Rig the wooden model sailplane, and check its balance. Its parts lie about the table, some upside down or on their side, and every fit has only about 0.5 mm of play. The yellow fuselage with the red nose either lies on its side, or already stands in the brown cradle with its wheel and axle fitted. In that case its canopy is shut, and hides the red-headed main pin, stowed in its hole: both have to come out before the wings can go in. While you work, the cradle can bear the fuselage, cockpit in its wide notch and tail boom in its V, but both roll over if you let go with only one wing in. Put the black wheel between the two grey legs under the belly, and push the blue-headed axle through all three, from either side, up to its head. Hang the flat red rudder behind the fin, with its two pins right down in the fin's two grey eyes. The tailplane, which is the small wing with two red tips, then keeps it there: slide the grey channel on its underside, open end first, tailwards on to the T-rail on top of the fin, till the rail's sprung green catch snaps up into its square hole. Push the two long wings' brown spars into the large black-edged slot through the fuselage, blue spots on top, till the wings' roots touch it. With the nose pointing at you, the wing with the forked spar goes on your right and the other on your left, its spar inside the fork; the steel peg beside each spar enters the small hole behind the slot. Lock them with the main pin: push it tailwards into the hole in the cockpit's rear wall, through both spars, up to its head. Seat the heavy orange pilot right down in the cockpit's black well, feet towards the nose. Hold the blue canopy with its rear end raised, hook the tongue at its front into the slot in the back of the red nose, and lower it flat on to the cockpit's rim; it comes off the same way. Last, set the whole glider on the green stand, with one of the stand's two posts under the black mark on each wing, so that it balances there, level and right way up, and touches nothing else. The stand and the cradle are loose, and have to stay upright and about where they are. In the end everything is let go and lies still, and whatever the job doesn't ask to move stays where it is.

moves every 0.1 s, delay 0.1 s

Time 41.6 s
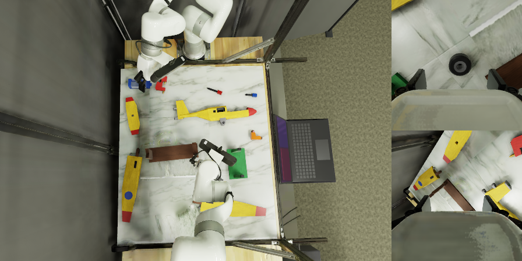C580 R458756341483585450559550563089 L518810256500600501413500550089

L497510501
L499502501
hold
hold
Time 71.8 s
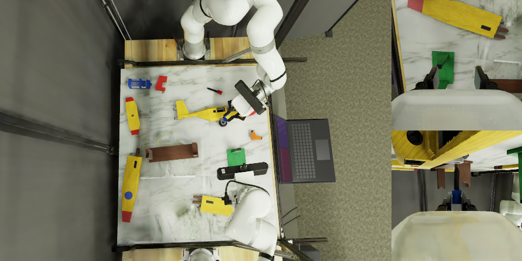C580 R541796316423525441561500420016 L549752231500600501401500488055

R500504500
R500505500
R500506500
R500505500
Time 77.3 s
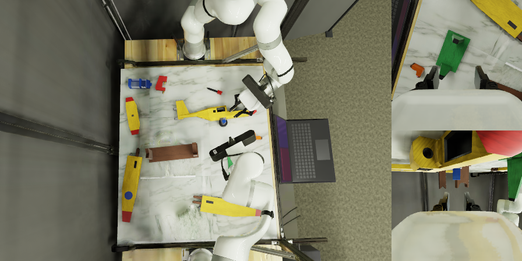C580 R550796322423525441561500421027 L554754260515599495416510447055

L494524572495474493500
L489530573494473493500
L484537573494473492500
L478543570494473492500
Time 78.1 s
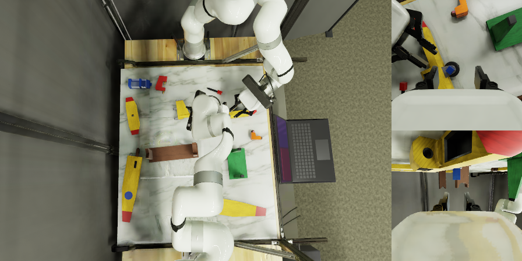C580 R550796322423525441561500421027 L539785313541591500483508402055

L470546534495481494500
L473540526496484494500
L477533519497487495500
L483525513498490497500
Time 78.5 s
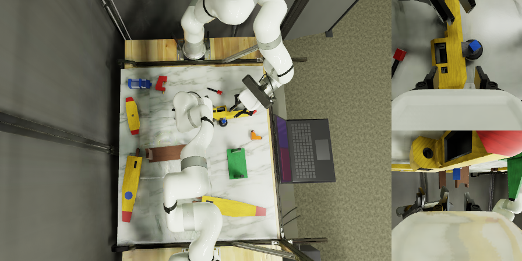C580 R550796322423525441561500421027 L527802324549587505508502400055

L490514508499494499500
L496505503
hold
hold
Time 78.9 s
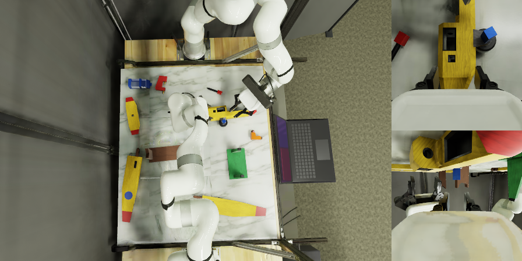C580 R550796322423525441561500421027 L525806326549587507513500401055

hold
hold
L500500500500500500533
L500500500500500500533
L500500500500500500523
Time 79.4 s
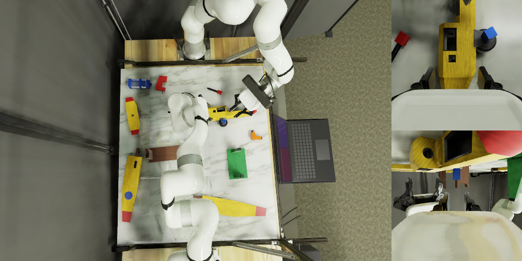C580 R550796322423525441561500421027 L525806326549587507513501401082

L500500500500500500507
hold
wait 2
L501502500
L502503500
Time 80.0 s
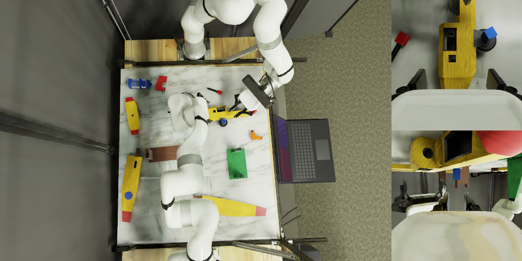C580 R550796322423525441561500421027 L525806327549587507514501401088

L504506500
L506509500
L507512500
L507513500
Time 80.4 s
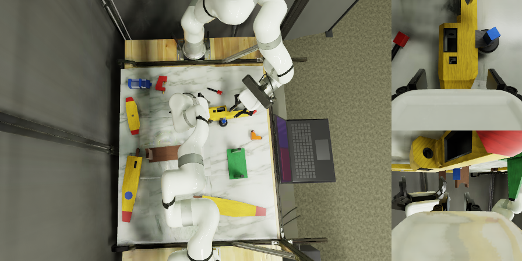C580 R550796322423525441561500421027 L527809327549587508514501401088

L505509499
L505508500
L507510501
L506508500
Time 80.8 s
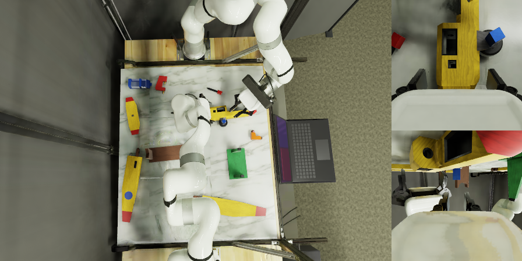C580 R550796322423525441561500421027 L529813327549587508514501401088

L505508499
L505509501
L507511499
L506509499
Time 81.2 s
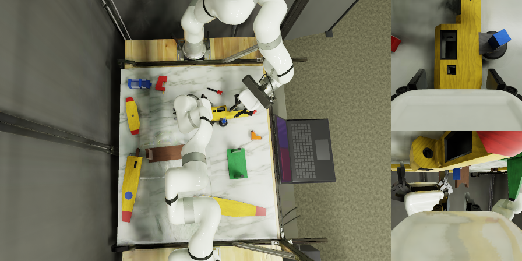C580 R550796322423525441561500421027 L531816327549587507514501401088

L503504500
L502504500
L501502500
hold
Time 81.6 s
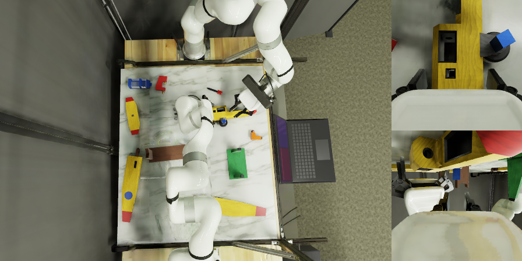C580 R550796322423525441561500421027 L532818327549587507514501401088

L501500500500501499460
L501499500500501499460
L500500500500500500460
L500500500500500500460
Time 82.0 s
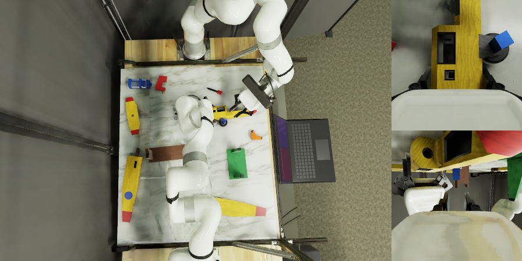C580 R550796322423525441561500421027 L532818327549587507513501401068

L500500500499500500460
L500500500500500500460
L500499500
L500499499
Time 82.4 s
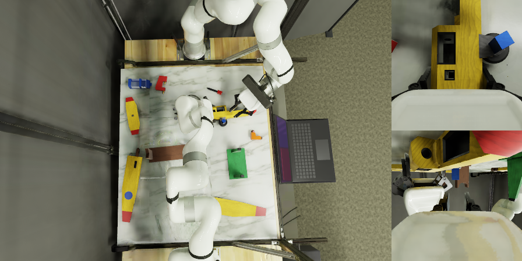C580 R550796322423525441561500421027 L532818327549587507513501401068

L500496500
L500493501
L500487500
L499482499501501499490
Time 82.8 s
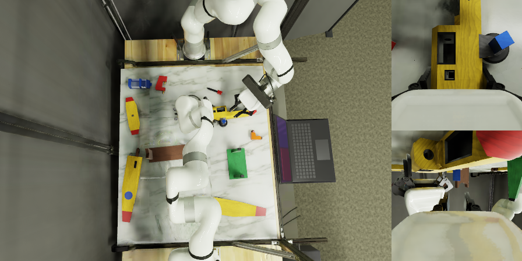C580 R550796322423525441561500421027 L532816327549587506513500401068

L496476492504502497490
L493473486507502496490
L491469474509502494490
L490469466511503492490
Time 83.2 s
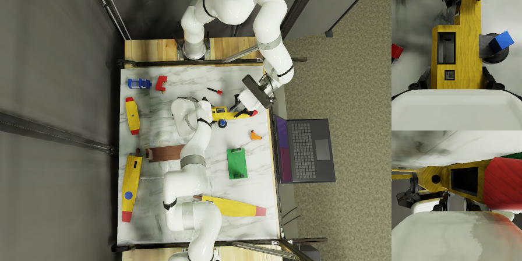C580 R550796322423525441561500421027 L530806322556582513509510401068

L487468461511504491490
L487467461512504491490
L486468461513504491490
L487468461512504491490
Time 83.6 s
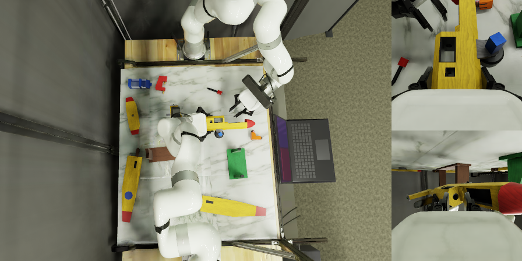C580 R550796322423525441561500420028 L525792307568570524504529404068

L486468461512504491490
L487468462513504491490
L486468462513504491490
L487468462513504490490
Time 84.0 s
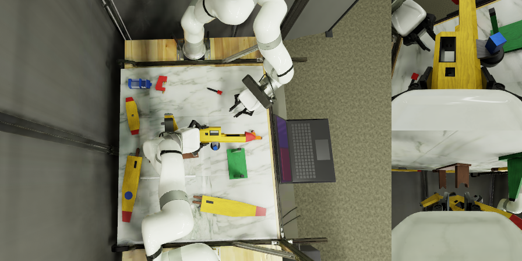C580 R550796322423525441561500421028 L520779291579554530502547412068

L488472467511503492490
L489477471509503493490
L493483480507502495490
L494490488504500497490
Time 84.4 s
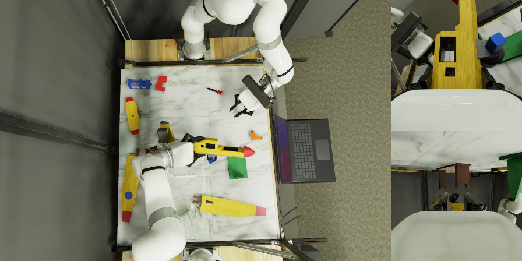C580 R550796322423525441561500421028 L516769280585541533503559419068

L499494494
L499498498
hold
hold
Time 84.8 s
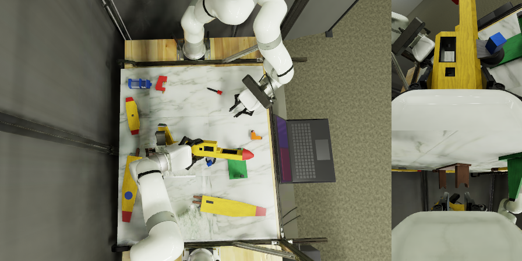C580 R550796322423525441561500421028 L515768278586539533504560420068

R497495504
R494491507
R488483513
R483476518
R478469523
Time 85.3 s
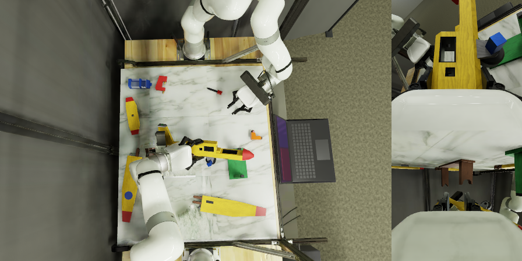C580 R546789327423525441561500420028 L515767278586539533504560420068

R474465527
R473464528
R473464528
R473464528
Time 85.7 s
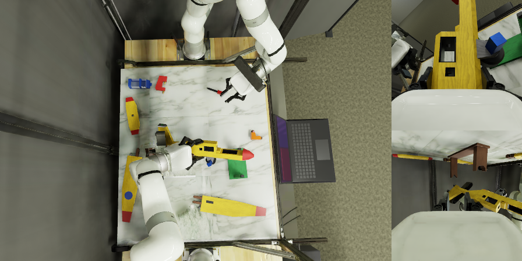C580 R535775339423525442561501420028 L515767278586539533504560420068

R474465528
R474465528
R474465527
R477469524
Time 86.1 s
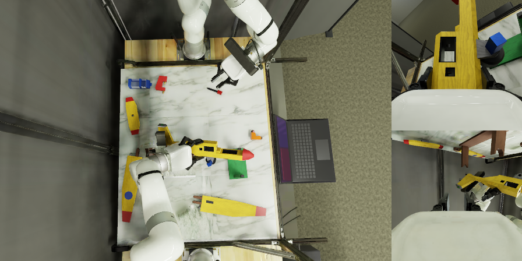C580 R524759351423525442560501420028 L515767278586539533504560420068

R480473521
R487482514
R492489509
R496495505
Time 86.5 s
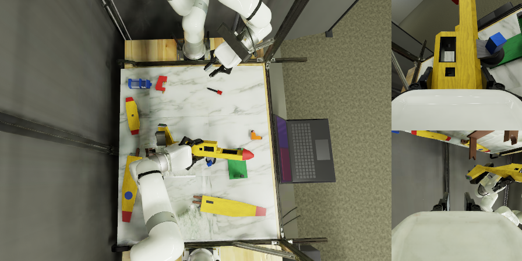C580 R518751357423525441561501420028 L515767278586539533504560420068

hold
hold
hold
L498499498502500500490
L492495493507498499490
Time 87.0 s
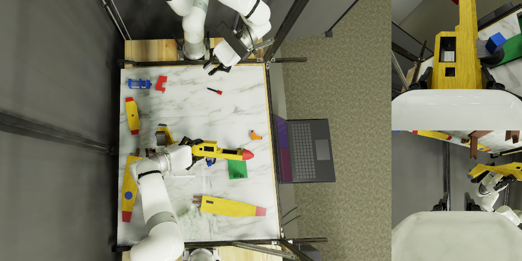C580 R518751358423526441561500421028 L515767278586539534504561421068

L485490487512495498490
L480488481517493498490
L477486477520491499490
L476487475521488500490
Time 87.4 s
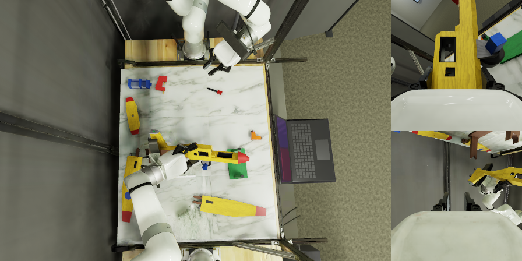C580 R518751358423526441561500421028 L507762272582526551512579440068

L478488476520487501490
L481491477517488502490
L485493482514490503490
L492497489508494502490
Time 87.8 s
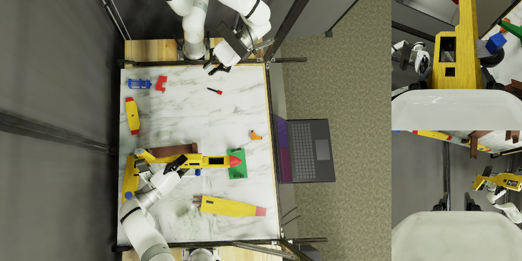C580 R518751358423526441561500421028 L498757263571512569516593467068

L498499495
hold
hold
hold
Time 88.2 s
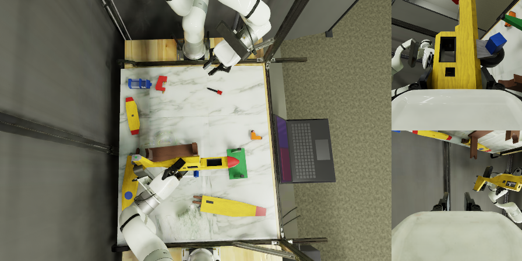C580 R518751358423526441561500421028 L497757262570511571517594470068

hold
L499502502501499500490
L494506510505497501490
L488514519509494502490
L482522525510491504490
L479530527511489505490
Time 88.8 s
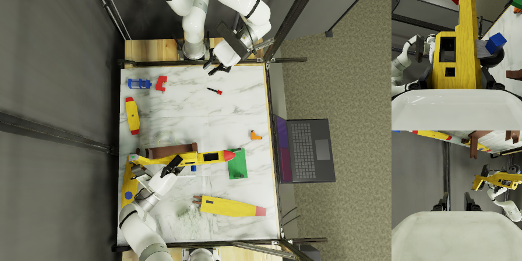C580 R518751358423526441561500421028 L492761269562504578514598483068

L477536526510487507490
L478541522507487507490
L481539518505488507490
L485534513503491507490
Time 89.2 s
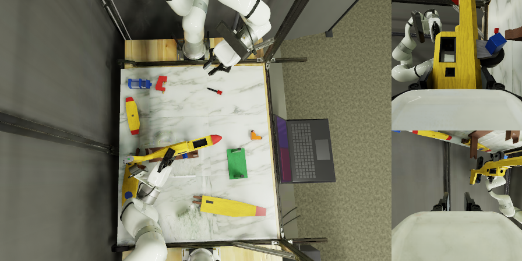C580 R518751358423526441561500421028 L482776279545499589504600499068

L492523507501495504490
L497509503
L500502501
hold
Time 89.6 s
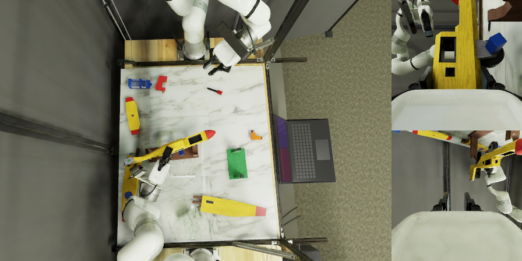C580 R518751358423526441561500421028 L480781281541500591500600500068

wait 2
L502502498500508500490
L504505496501516500490
L498505497501516500490
L498506498500515500490
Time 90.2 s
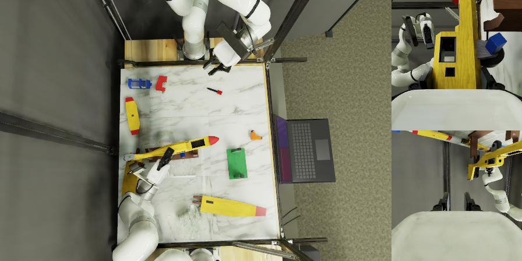C580 R518751358423526441561500421028 L482783279558499582501600500068

L498506500501508500490
L497507502
L499508500
L499507500
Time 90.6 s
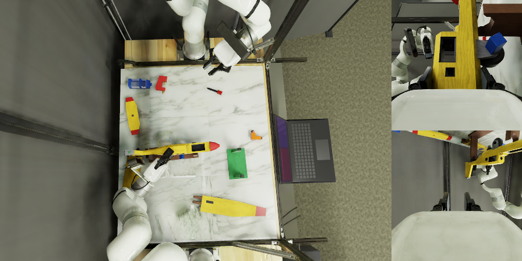C580 R518751358423526441561500421028 L482786279563499577501600501068

L500506500
L500504500
L500504500
L500504500
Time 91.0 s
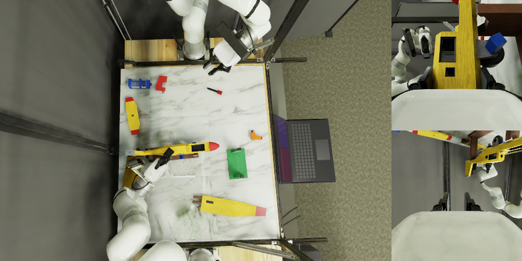C580 R518751358423526441561500421028 L482788279563499577501600501068

L500505500
L499503500
L500502500
L500502500
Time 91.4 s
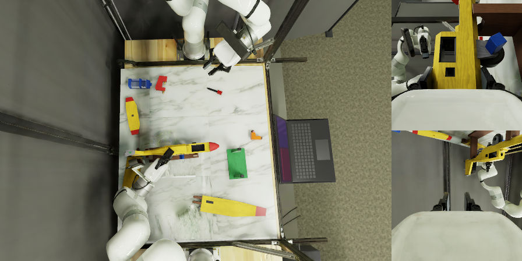C580 R518751358423526441561500421028 L482789279563499577501600501068

L500503500
L500503500
L500503500
L500503500
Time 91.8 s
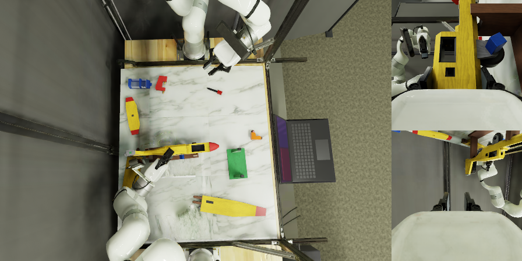C580 R518751358423526441561500421028 L482790279563499577501600501068

L500503500
L500502500
L500502500
L499502500
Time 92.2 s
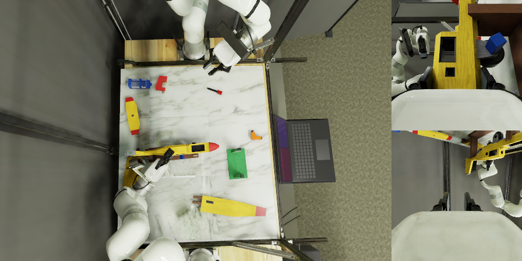C580 R518751358423526441561500421028 L482791279563499577501600501068

L499502500
L500502500
L500503500
L500503500
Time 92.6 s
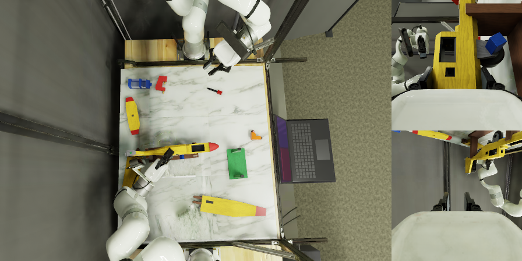C580 R518751358423526441561500421028 L482792279563499577501600501068

hold
hold
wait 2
L500501500499500500517
L500501500499500500517
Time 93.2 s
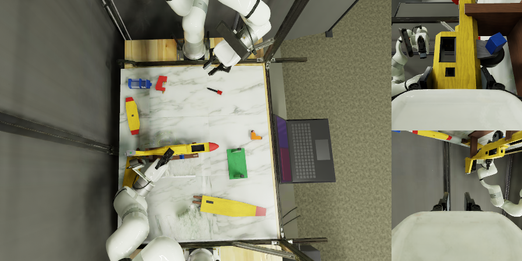C580 R518751358423526441561500421028 L481792279563499577501600501069

L500500500500500500515
L501500500500500500505
L500500500
hold
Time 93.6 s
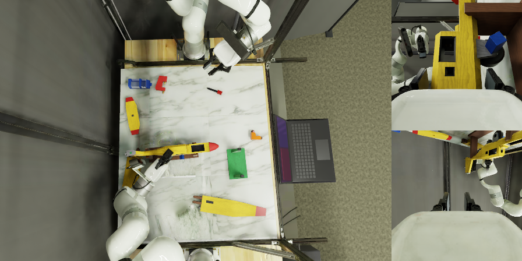C580 R518751358423526441561500421028 L481792279563499578501600500084

hold
L496500495
L493500490
L492500491
L492500492
L491500490
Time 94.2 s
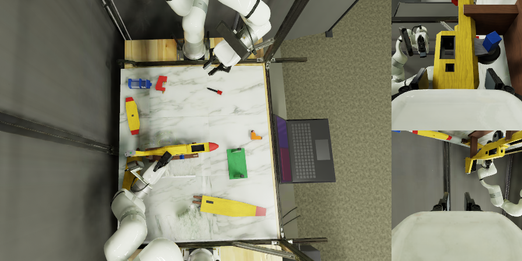C580 R518751358423526441561500421028 L479793275563499577501600500084

L490500489
L491500489
L494500493
L494498494
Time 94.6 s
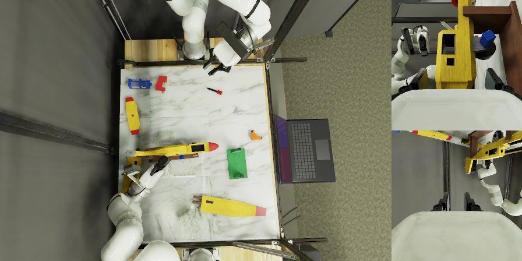C580 R518751358423526441561500421028 L475793271563499578501600500084

L493497492
L491498491
L493498492
L494498493
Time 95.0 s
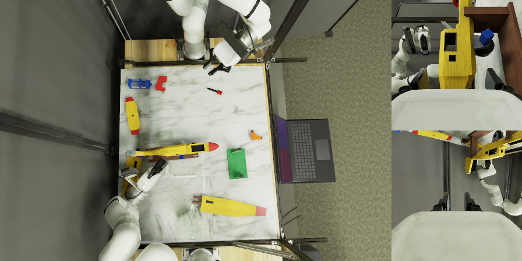C580 R518751358423526441561500421028 L473792268563499577501600500084

L495498495
L492486491
L488474486
L490481492
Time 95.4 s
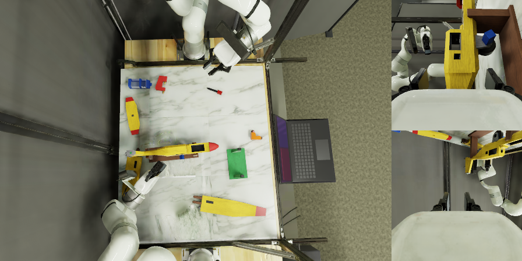C580 R518751358423526441561500421028 L470787264563499577501600500084

L497494498
hold
hold
hold
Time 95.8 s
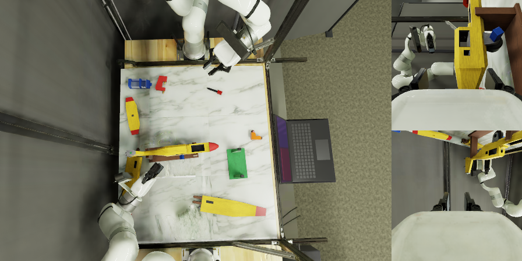C580 R518751358423525441561500421028 L469785264563499578501600500084

hold
R499501500
R496506500501502499500
R491512500503505497500
R487518501505508496500
R484523502506511495500
R481527504507513494500
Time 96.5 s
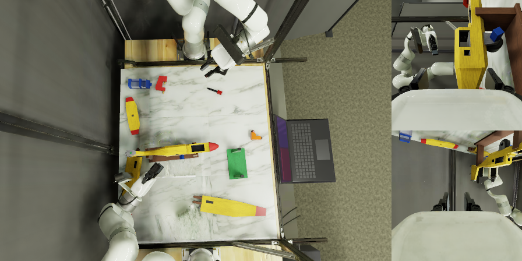C580 R513758358419534452552502414028 L469785264563499578501600500084

R479531506507515492500
R478534508507517490500
R478536510507520489500
R480537512506522487500
